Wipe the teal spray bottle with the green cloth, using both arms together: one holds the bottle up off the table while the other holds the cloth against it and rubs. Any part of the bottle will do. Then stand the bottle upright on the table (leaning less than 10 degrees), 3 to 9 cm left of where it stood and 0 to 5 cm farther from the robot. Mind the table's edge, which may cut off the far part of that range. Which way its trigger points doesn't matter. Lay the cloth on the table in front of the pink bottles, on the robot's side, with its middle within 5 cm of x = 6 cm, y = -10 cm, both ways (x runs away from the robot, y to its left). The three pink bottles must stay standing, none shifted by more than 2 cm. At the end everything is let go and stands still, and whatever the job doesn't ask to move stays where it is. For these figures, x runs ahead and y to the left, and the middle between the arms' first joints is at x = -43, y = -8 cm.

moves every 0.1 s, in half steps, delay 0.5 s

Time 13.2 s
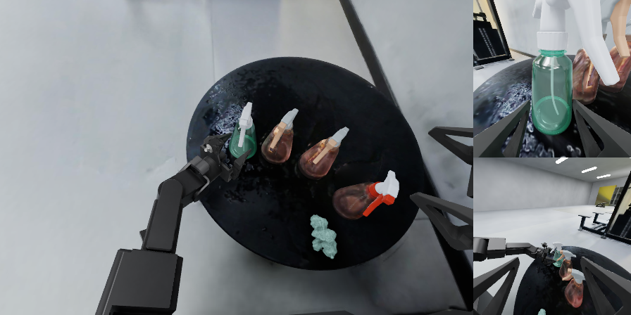C566 R559559279415507552552500585099e661528215 L507630323568513572573500431088e459591221

hold
hold
hold
hold
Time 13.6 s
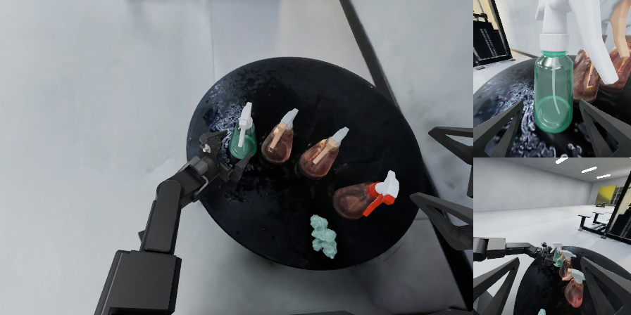C566 R559559279415507552552500585099e661528215 L506631322567513573573500432091e458591221

L505500506
L512500510
L519500512
L522496515
L531488515
L535490514
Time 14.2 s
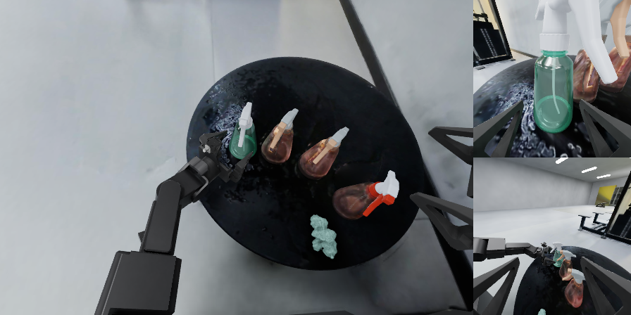C566 R559559279415507552552500585099e661528215 L506630323567513573574500432091e458591220

L532496514
L528500512
L527500508499504501495
L523498504500504503495
